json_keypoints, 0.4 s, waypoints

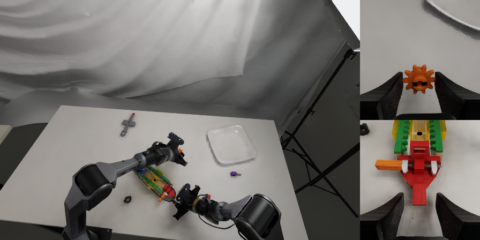R 208 -26 30, 39 62 -68, 85 -53 -1, 44. L 400 -12 94, 52 -36 -77, -57 -82 0, 45. Camera -70 -37 919, 64 3 -77, 9 -100 3
{"right": {"points": [161.4, -100.2, 112.1, 180.5, -8.8, 30.2, 234.9, -43.1, 29.8]}, "left": {"points": [337.7, 32.0, 186.4, 381.7, -38.1, 93.7, 419.0, 15.0, 93.9]}}

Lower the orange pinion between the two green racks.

{"right": {"points": [163.6, -97.7, 111.3, 182.6, -6.0, 29.7, 237.1, -39.8, 29.6]}, "left": {"points": [315.4, 49.1, 224.4, 348.7, -4.6, 118.9, 376.5, 41.0, 118.0]}}
